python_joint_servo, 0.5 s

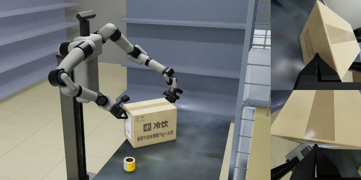R joints -11 73 -66 -131 30 12 10, 279 -72 167, 46 57 -68, 76 -65 -3, 0. L joints -32 38 -36 -69 28 29 -70, 476 161 176, -5 -79 -61, -76 -37 54, 0. Camera 923 -1650 967, -33 88 -34, 94 35 0
right.servo_j([-0.189, 1.268, -1.152, -2.286, 0.525, 0.202, 0.183])
right.gripper.move(0.000)
left.servo_j([-0.559, 0.664, -0.636, -1.211, 0.483, 0.503, -1.225])
left.gripper.move(0.000)

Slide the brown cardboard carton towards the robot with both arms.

right.servo_j([-0.138, 1.404, -1.185, -2.301, 0.504, -0.005, 0.123])
left.servo_j([-0.561, 0.615, -0.572, -1.087, 0.466, 0.483, -1.280])
